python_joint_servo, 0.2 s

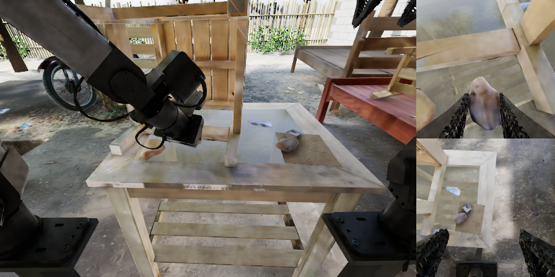R joints -14 77 99 -85 -6 -12, 273 -355 309, 45 1 -89, -1 -100 -1, 94. L joints -58 87 37 -2 -24 -27, 240 44 55, 63 -28 -73, -41 -91 0, 42. Camera -172 2 304, 85 0 -52, -1 -100 -1
right.servo_j([-0.238, 1.346, 1.724, -1.486, -0.110, -0.208])
right.gripper.move(0.094)
left.servo_j([-1.017, 1.521, 0.650, -0.035, -0.411, -0.463])
left.gripper.move(0.042)

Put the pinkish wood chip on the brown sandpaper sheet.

left.servo_j([-1.017, 1.496, 0.639, -0.055, -0.441, -0.485])
left.gripper.move(0.038)
